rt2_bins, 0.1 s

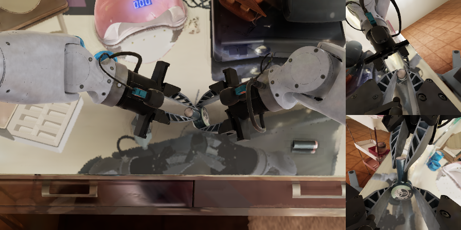R 439 -24 62, 2 77 -63, 96 17 23, 44. L 425 -2 106, -1 -83 -56, -86 29 -42, 18. Camera 0 4 870, 48 3 -88, 2 -100 -2

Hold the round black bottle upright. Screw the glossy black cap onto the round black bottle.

0 128 128 128 127 131 134 255 128 128 128 132 123 114 255
